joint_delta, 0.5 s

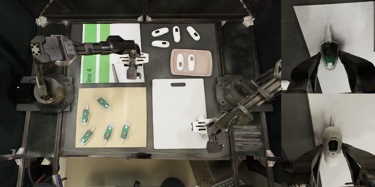R joints 42 -7 48 0 47 -48, -167 -282 39, -1 2 -100, -2 100 2, 37. L joints 20 24 5 1 60 108, 158 53 27, 1 0 -100, -1 100 0, 36. Camera -218 16 986, 22 0 -98, 0 -100 0

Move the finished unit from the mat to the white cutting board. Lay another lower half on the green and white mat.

R496532515502462497494 L500507501500492502495
